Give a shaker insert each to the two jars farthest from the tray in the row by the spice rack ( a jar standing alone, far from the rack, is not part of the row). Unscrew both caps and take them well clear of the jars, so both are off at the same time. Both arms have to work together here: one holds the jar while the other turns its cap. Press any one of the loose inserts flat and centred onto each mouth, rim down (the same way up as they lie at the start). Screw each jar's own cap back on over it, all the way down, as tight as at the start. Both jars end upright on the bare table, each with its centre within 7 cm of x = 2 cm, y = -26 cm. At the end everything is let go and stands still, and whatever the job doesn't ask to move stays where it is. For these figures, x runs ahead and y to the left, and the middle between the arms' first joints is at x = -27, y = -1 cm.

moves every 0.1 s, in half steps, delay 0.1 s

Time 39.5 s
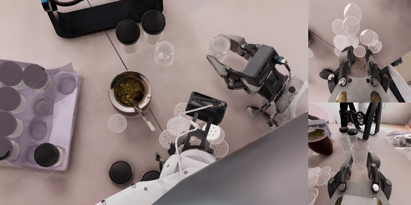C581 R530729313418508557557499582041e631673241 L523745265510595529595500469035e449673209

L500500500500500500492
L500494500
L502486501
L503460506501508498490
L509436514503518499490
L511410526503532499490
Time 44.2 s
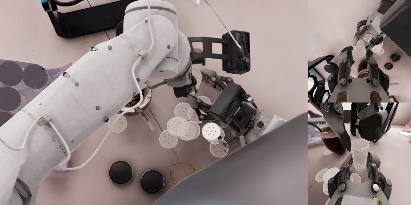C581 R516734298419507558558498581041e623679234 L520723297530595500502499400049e450641239

L500484500
L487462495e477468501
L476444490e462456498
L450430476502500505500
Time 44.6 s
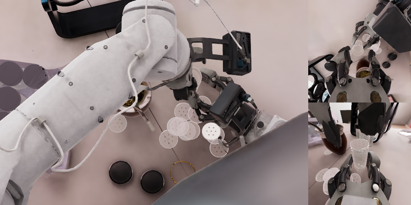C581 R516734298419507558558498581041e623679234 L518717295531595500503499400052e446637238

L438422463501500507500
L430428452501502514512
L427440441502502522512
L427468423501504528508
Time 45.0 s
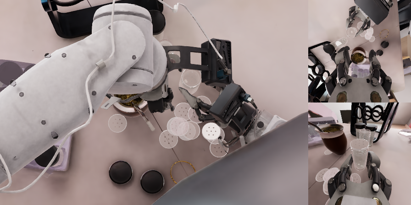C581 R516734298419507558558498581041e623679234 L505704285522598500503499400062e434628234

L428490414500504534500
L436516407499504527500
L443532407500504518500
L451554413499502511500e465490463
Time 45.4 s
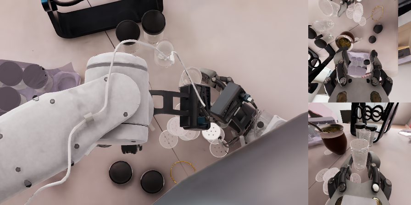C581 R516734298419507558558498581041e623679234 L491706268502600500501500400063e426623227

L461568419e472498467
L469584439498500504500
L483598450
L497604462
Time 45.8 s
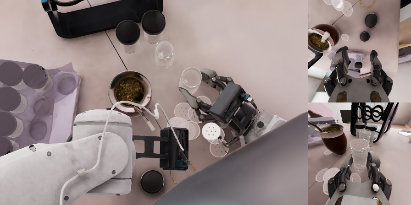C581 R516734298419507558558498581041e623679234 L485722256501600501501501400063e422627222

L498602474
L499574484
L499548488
L499520497
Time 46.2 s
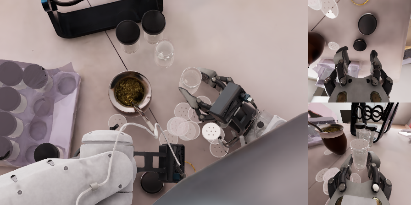C581 R516734298419507558558498581041e623679234 L485736253501600500501500400063e423635221

L499506497e501514494
Le500510496
hold
hold
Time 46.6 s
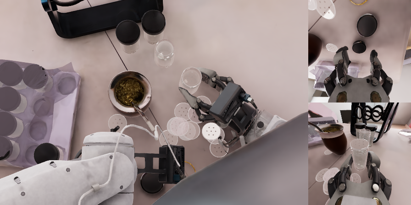C581 R516734298419507558558498581041e623679234 L485738252500600499501499400063e424637220

hold
L499506502
L499514502501500503500
L500526500
L499534497
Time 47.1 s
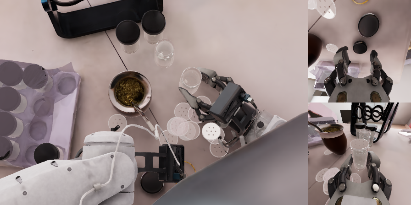C581 R516734298419507558558498581041e623679234 L485740253500600500501500400063e425638221

L499530497
L499520497
L501510498500500500467
L499504497500500500467
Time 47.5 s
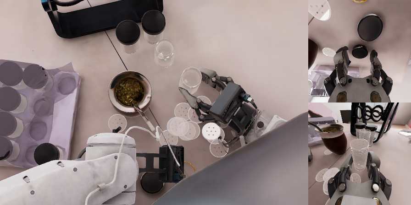C581 R516734298419507558558498581041e623679234 L485745253499600500501500400053e426640221

L501502498500500500478
L500502500500500500486
L499494497500500500486
L499488497500500500486
